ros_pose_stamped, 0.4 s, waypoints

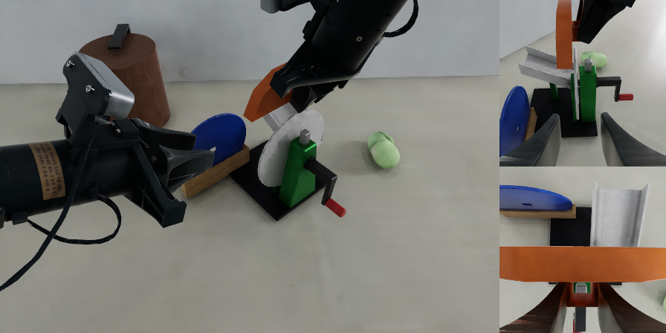R 373 -79 202, 30 25 -92, 66 -75 0, 22. L 276 54 197, 59 -72 -37, -77 -64 1, 29. Camera 8 -15 451, 69 2 -72, 1 -100 -1
right_pose: {position: {x: 0.3735, y: -0.0793, z: 0.2023}, orientation: {x: -0.918, y: -0.343, z: -0.187, w: 0.069}}
right_gripper: {position: 0.0217}
left_pose: {position: {x: 0.2764, y: 0.0538, z: 0.1971}, orientation: {x: 0.749, y: -0.352, z: 0.506, w: 0.241}}
left_gripper: {position: 0.0292}

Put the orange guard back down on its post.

right_pose: {position: {x: 0.3707, y: -0.0811, z: 0.1981}, orientation: {x: -0.919, y: -0.344, z: -0.180, w: 0.066}}
right_gripper: {position: 0.0000}
left_pose: {position: {x: 0.2765, y: 0.0537, z: 0.1971}, orientation: {x: 0.749, y: -0.352, z: 0.506, w: 0.241}}
left_gripper: {position: 0.0301}
